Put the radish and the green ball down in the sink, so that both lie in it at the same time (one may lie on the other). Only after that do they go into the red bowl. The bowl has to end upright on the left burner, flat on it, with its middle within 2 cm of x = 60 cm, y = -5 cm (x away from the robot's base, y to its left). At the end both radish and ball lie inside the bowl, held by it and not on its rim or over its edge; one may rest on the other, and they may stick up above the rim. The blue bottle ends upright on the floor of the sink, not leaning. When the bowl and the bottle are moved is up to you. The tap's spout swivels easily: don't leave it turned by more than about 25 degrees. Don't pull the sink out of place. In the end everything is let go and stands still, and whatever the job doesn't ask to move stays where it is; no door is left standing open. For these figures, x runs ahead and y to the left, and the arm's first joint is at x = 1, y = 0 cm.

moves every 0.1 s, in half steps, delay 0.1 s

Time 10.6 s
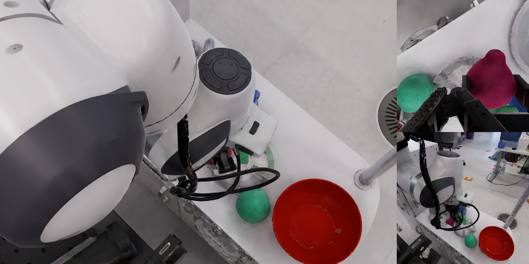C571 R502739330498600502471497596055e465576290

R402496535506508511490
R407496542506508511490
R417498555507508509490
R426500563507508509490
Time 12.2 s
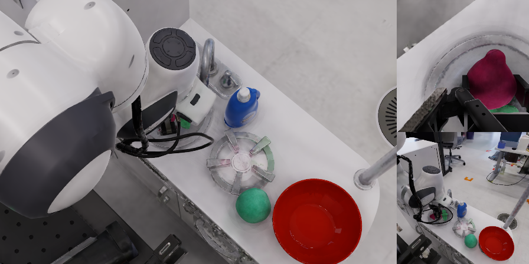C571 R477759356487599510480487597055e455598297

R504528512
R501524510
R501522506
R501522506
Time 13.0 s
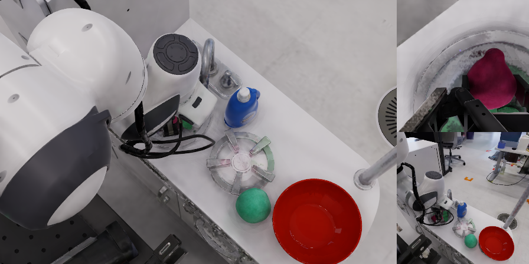C571 R477765358487599511480487597055e453606296

R500508500498500502518
R500506500498500502518
R500504500498500502518
R500502500500500500511
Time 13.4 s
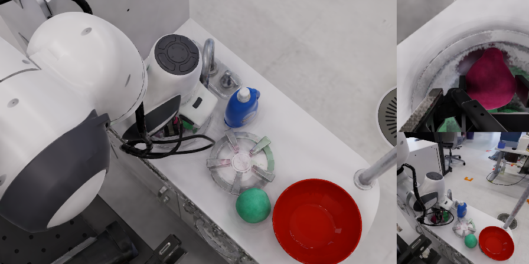C571 R477766358486599510480487597065e453608295

hold
R498496500
R498496502
R498496502
R500496500
R500496500
R500496500
R500496500
R500496500
R500496500
R500496500
R500496500
R500496500
R500496498
R500496498
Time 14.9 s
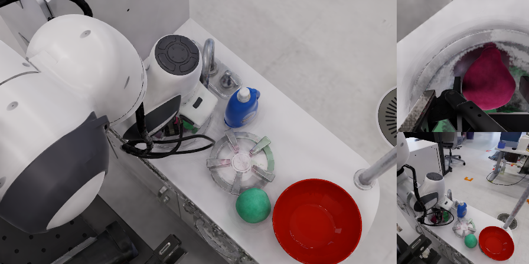C571 R477766358486599510480487597072e453609295

R497496496
R497498496
hold
hold
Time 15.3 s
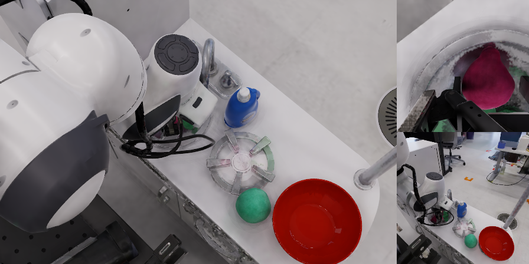C571 R477766358487599510480487597072e453608295

hold
hold
hold
R503468495
R503436493
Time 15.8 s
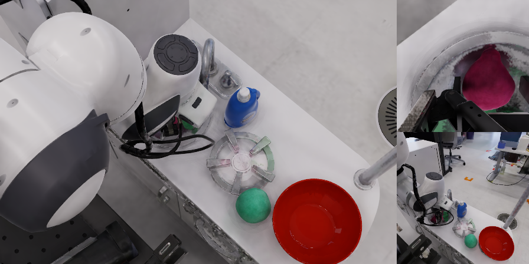C571 R477766358487599510480487597072e453607296

R504396483
R502364473
R505348453494508501500
R505342437492514499500
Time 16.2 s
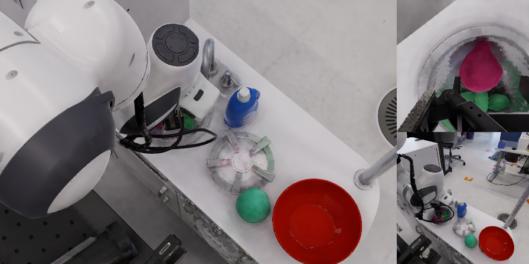C571 R479752357488599511481486597072e456593296

R517372421490516497505
R527402411490516497505
R536432412492514497505
R548458416493514497500
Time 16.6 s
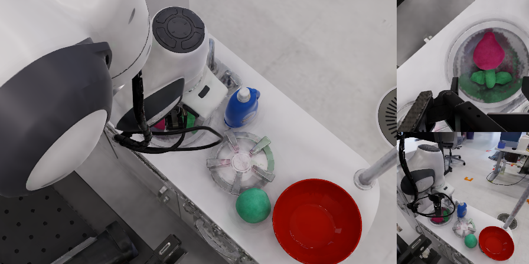C571 R483737348491599508487491599077e459575295

R557476423495514497500
R563486430495514497500
R567490436495512497500
R568490439497512494500
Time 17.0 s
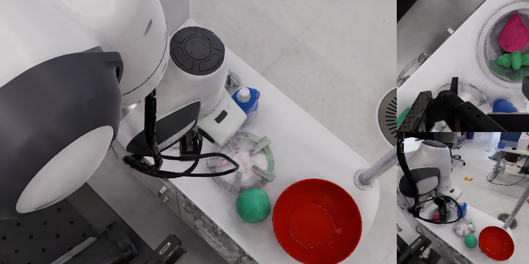C571 R492733335493600505494494600077e462569291

R568490443497512494500
R568490443497512496505
R570490443497512496505
R570490443497510496500
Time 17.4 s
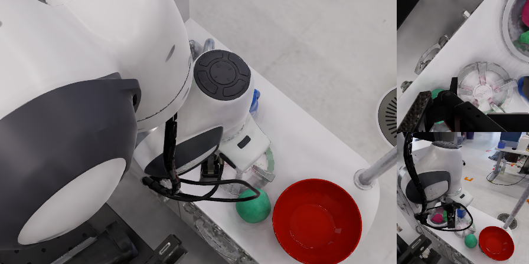C571 R502732325496600503501497600080e465568287

R570494443495510497500
R568500443495510497500
R565504448495510497500
R550506468498506498500
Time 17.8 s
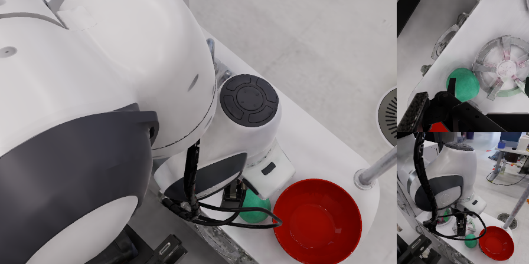C571 R512731314500600501508499600082e468567284

R540520482
R533532493
R530540496
R528546496
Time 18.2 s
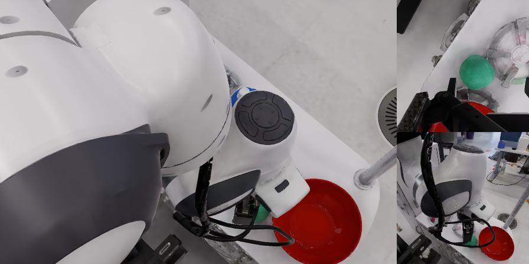C571 R517731309501600500512500599082e469568282

R526548498
R524544500
R525542504
R523538505
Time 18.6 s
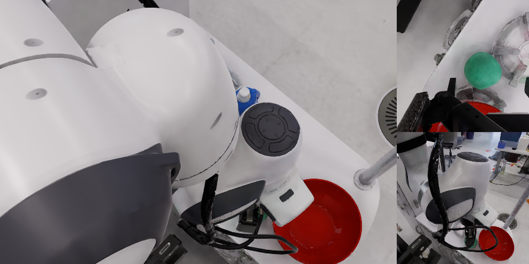C571 R519734306501600499513500599082e471571280

R523538505
R521536505
R519532505
R515528508
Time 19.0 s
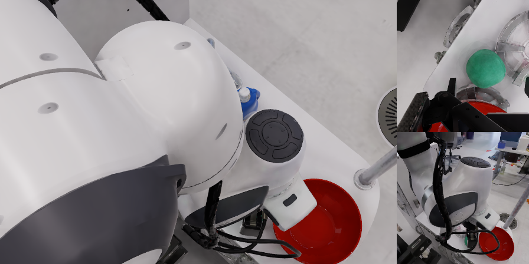C571 R521736305501600500513500599082e472573280

R514524510
R512522512
R510522513
R512518512
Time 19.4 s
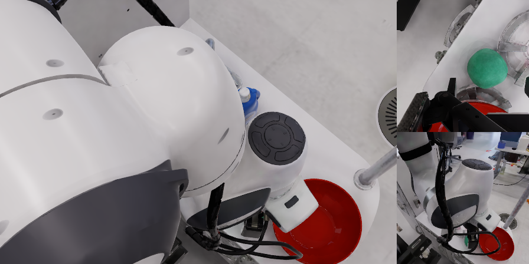C571 R521738305500600499512501599082e472575280

R512514512
R510506511
R505500507
R501496506
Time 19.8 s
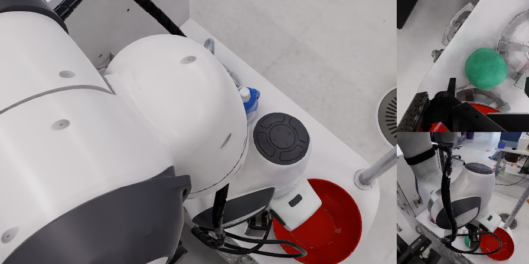C571 R523740306500600500509500600082e472578279

R498496502
R496496501
R496496499
R496496499
R498496498
R498496498
R498496498
R498496498
R498496498
R498496498
R498496498
R498496498
R498496498
R498496498
R498496498
R500496500
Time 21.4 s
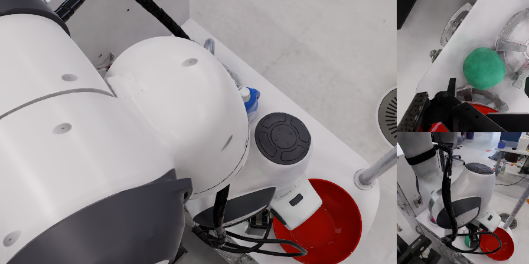C571 R523740306500600500510500600082e473578279

hold
hold
hold
hold
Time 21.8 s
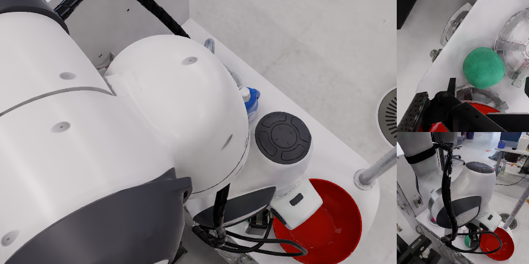C571 R523739306500600500510500600082e472578279

hold
R500528500
R500556498
R500572500
R504584501
R511586504
R515584508
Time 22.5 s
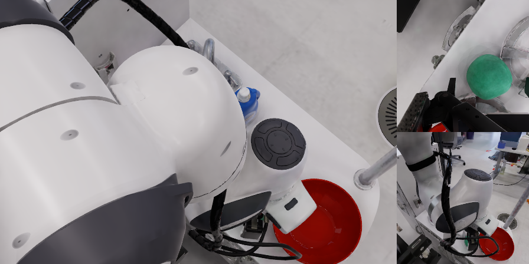C571 R520746305498600499510501600082e473583279

R518566510
R518548510
R517534508
R515524508
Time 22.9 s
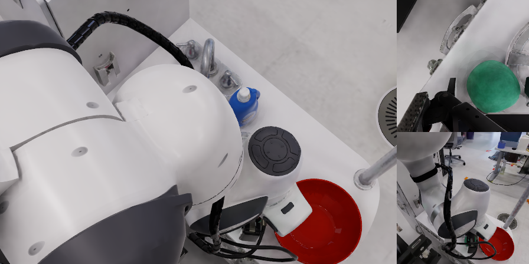C571 R521752305499600499509501600082e472589279

R513520506
R511520504
R508520503500502498460
R506516501500502498460
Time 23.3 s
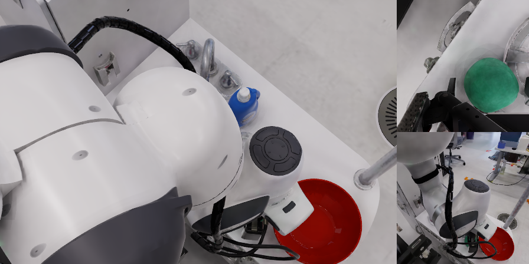C571 R522753306500600500509500600081e472590279

R504510499500502500460
R504504499500502500460
R502498500500502500460
R500496500500502500460
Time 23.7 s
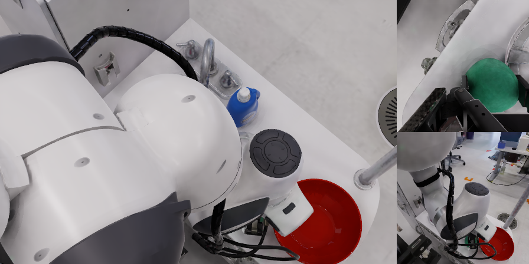C571 R523755306500600500510500600056e472593279

R498496498500502500460
R498498498500502500460
R498498498
R498498498
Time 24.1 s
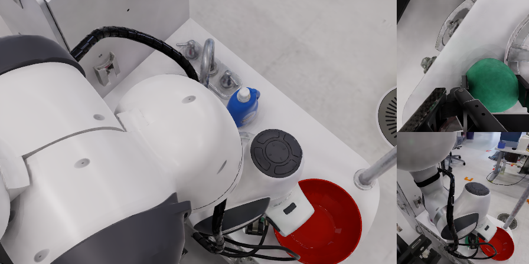C571 R523755306500600500511500599056e472593279

R498498498
R498498498
R492470503
R487442508
R476400518
R468364527
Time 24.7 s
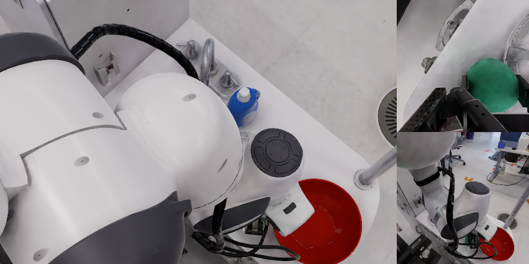C571 R523753306500600500511500599056e472590279

R469380525
R472410514
R474446500
R478472491
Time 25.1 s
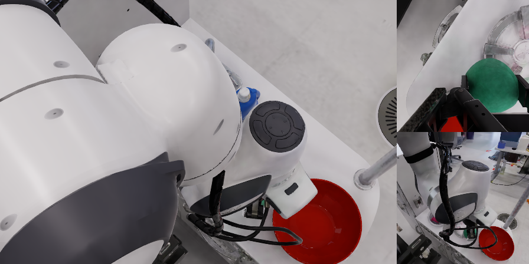C571 R521739311500600501511499599056e471578281

R484486490
R493488497
R500490502
R505490505
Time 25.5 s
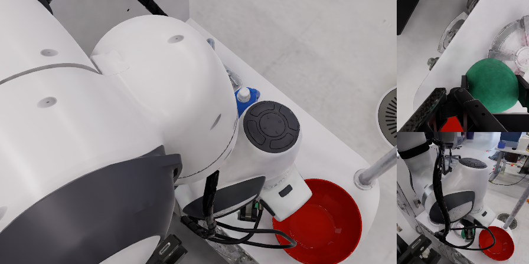C571 R519738309499600500511500599056e471575281

R505494505
R503498504
hold
R502504500
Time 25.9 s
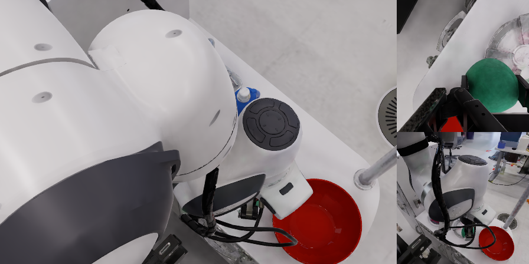C571 R519736310500600500511500599056e470574282

R502504500
R502504500
R502504500
R502504500
R502504500
R502504500
R502504500
R502504500
R502504500
R502504502
R502504502
R502504502
R502504502
R492506513500484500490
R481508525500468500490
R471508535502454500490
R466508541502446500490
R464508542504444501490
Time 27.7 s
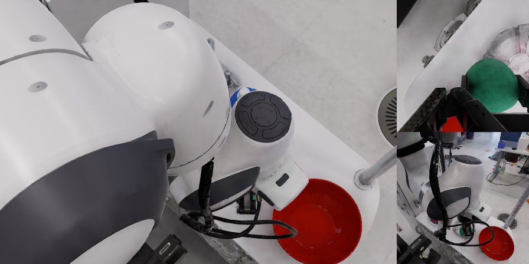C571 R516737313500600500498500600056e469574283

R464506542504442501490
R464506542504442501490
R463506540504440501490
R464506542504440501490
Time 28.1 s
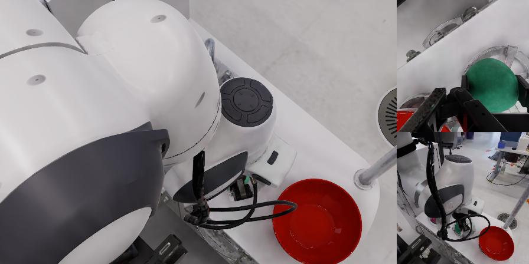C571 R510739319500600501469499595056e468575285

R464504542506440501490
R464504544506442501490
R466504543506442501490
R466506543506442501490
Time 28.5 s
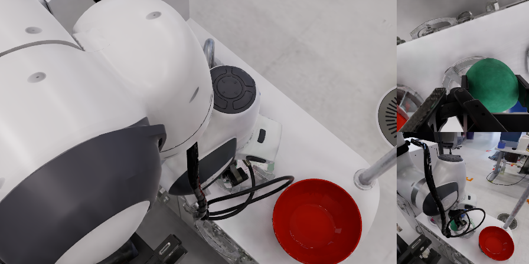C571 R504740325499600502445498583056e468576286

R466506545506440501490
R466506545504440501490
R466506545504440499490
R466506545504442499490
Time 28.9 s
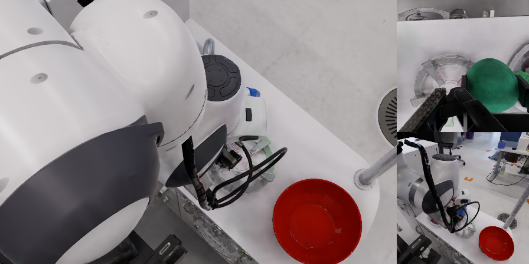C571 R499741330498600503426496568056e467577286

R466506545504442501490
R466506545504442501490
R468506545504440501490
R466508545502440502490
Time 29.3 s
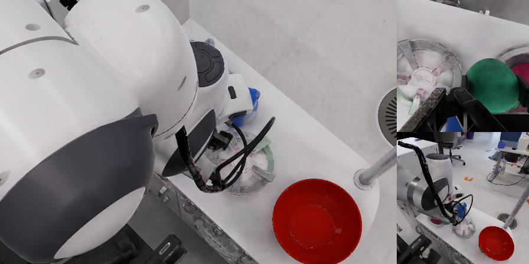C571 R494742336497600504411496546056e466579288

R466510545502440502490
R468512545500442502490
R472516541502442502490
R479528537500452502490
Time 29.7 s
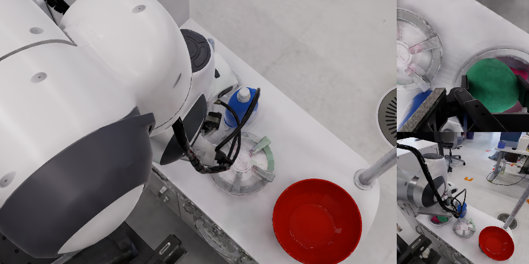C571 R487743343495600504402495517056e466582289

R483538535500462500490
R492548527500474500490
R497550523500482500490
R503546518500488500490
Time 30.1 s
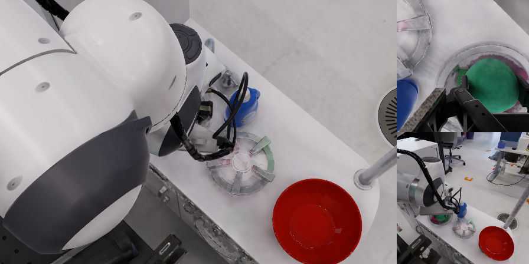C571 R484748346495600504400494504056e465587290

R506538515502492500490
R508530513502492500490
R508524511500492500490
R508520511500492500490
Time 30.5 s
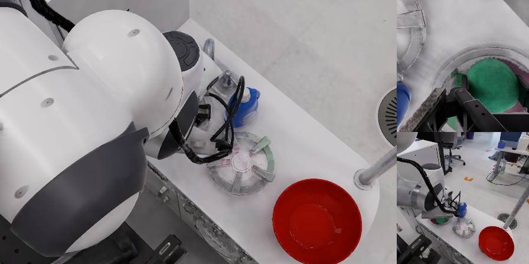C571 R484754347495600504400495503056e464593290

R506518511500494500490
R506518511500494502490
R503514510500494502490
R503508510500494502490
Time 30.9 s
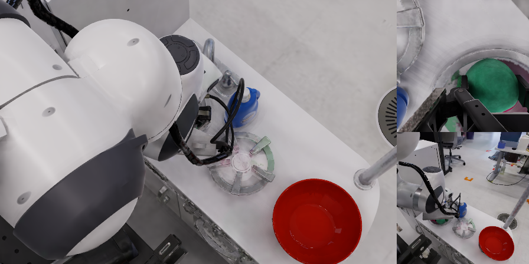C571 R484757347495600504400495503056e463597290

R503504510500494502490
R501502510500494502518
R501500510500494502518
R499500508502496502518
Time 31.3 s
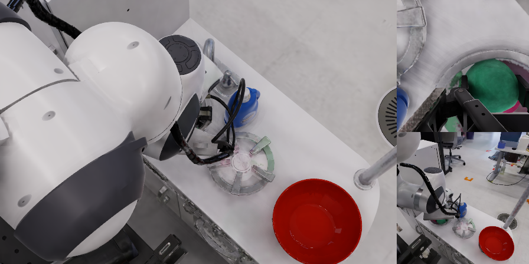C571 R485758347495600503400495502059e463598290

R501500506502496502512
hold
R505498495
R503498495
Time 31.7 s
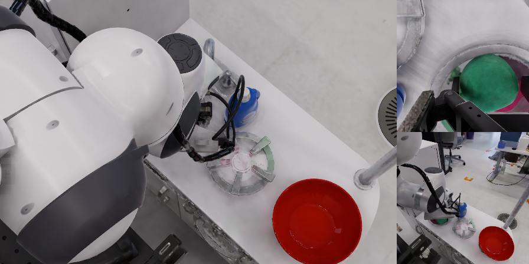C571 R485758348494600504400494500074e463599289

R500496498
R498496498
R496496501
R498498498
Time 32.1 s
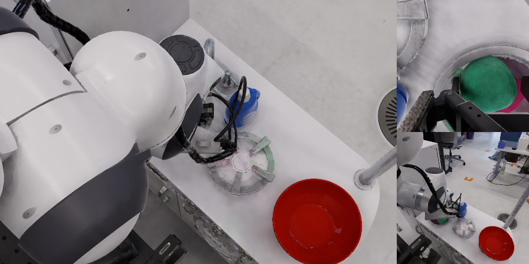C571 R485758348494600505400494500074e464599288

R498498498
R498498498
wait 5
R499498496
R502498498
R502496498
R502496498
R502496498
R502496498
R502496498
R502498498
hold
hold
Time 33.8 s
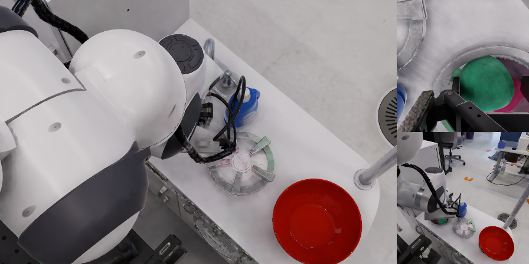C571 R485758348494600504400494499074e464598289

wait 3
R502468500
R506438497
R513402492497508496500
R520376485497514492500
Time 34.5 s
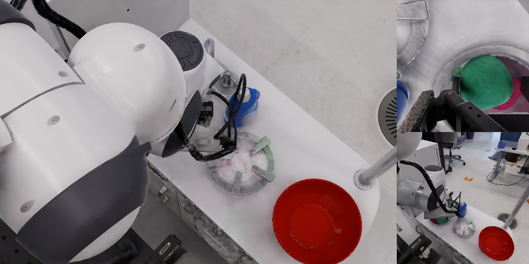C571 R485755348494600504400494500074e464594289

R528370474494524487500
R531374465491532481500
R540396454491536479495
R545418447491538479495
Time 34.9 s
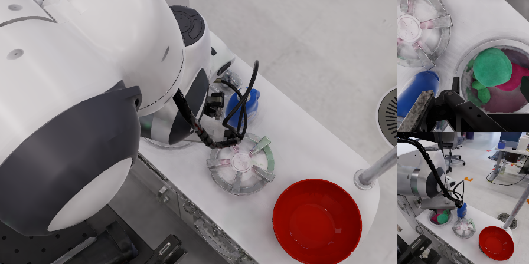C571 R492738345502600500401502511074e462578292

R536444454494530485500
R544464453494528487494
R552478452496530486494
R554486454496528486500
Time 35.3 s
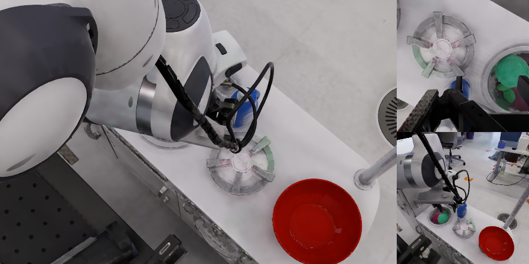C571 R500728338512599494405513527065e457568296

R558488453496528486494
R560488455496528484494
R553490462496524486500
R555490460496526486495
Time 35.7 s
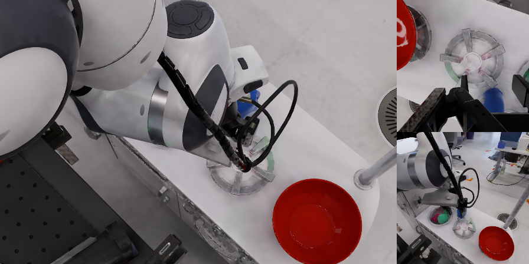C571 R510726329519598488411522541057e455566297

R556490457494528485495
R553492460494526487500
R554498456492526487494
R552506456492526487494
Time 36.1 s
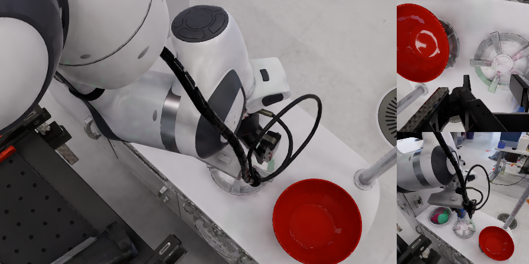C571 R520722322525595482420531552051e453566298

R549514460492524489495
R535520475493516493500
R526538486495510497500
R521550493496504499500
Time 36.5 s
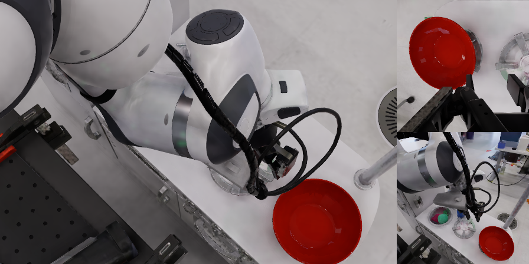C571 R527719315528593477429537560045e452566299

R519558493
R517558493498500500500
R516556496
R516552500498500500500
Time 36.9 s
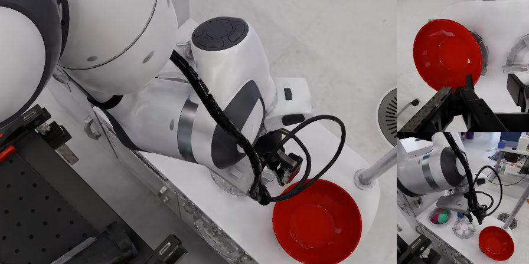C571 R529722313529592475431539561045e453569299

R516550502
R516550500
R514548500500500502500
R510544501
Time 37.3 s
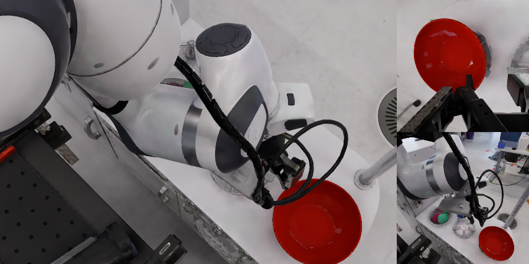C571 R531724312530592474432540561045e453572300

R507540503
R505536505
R503534508
R501532508
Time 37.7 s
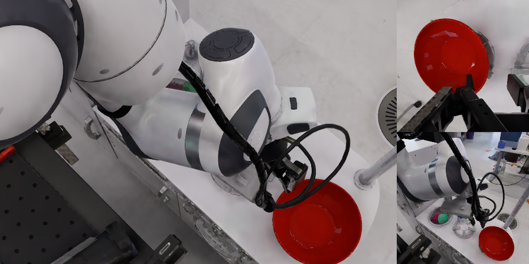C571 R533727311530592474432540562045e454575299

R499524508
R499514506
R501502504
R500496502
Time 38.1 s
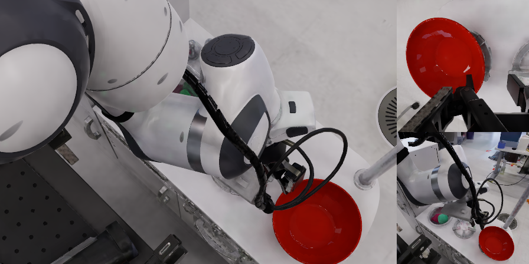C571 R532730312529592474432539562045e455578299

R500492500
R496494499
R496494499
R494494499
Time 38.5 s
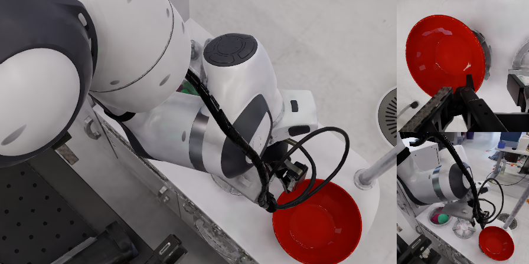C571 R533730312529592474431539561045e455578299

R496494499
R496494499
R496494499
R496494499
R496494499
R495494497
R495496497
R497498496
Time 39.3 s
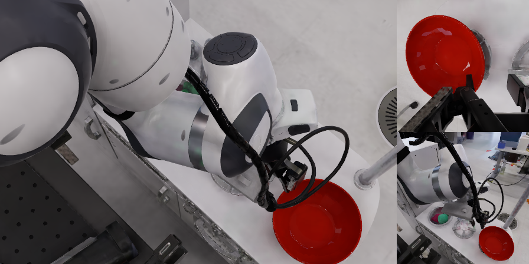C571 R533730312529592474431539561045e455577299

hold
hold
hold
hold
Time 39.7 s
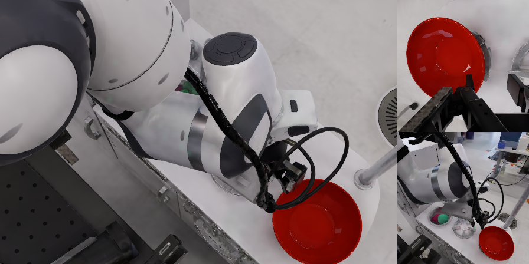C571 R532730312529592474431539561045e456578298

hold
R512526496
R521550489
R526564484
R530576483
R533578489
R531578493
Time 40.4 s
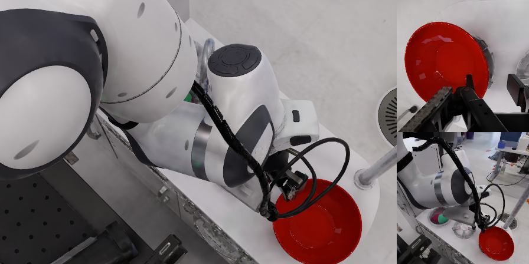C571 R534735308528592473431539562045e457582297

R527560502
R521546507
R518532510
R514524510
